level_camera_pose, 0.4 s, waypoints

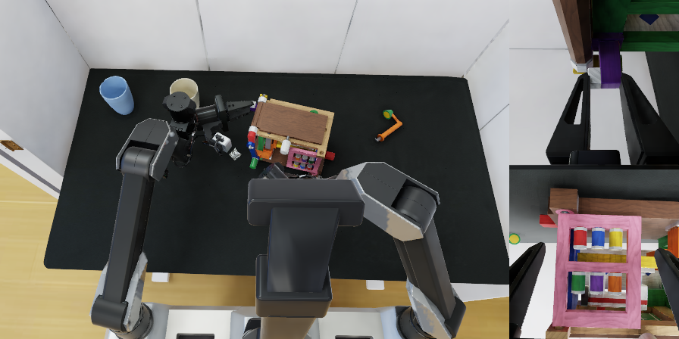R 111 891 362, 18 70 69, -97 0 25, 94. L -23 837 533, 96 -1 27, 1 100 0, 26. Camera 968, -1 92 39, 100 1 0
R528723340518570569403500525094 L494709383596499527501600500026

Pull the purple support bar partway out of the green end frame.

R528723341518570569403501525095 L487709386596500528500600500000
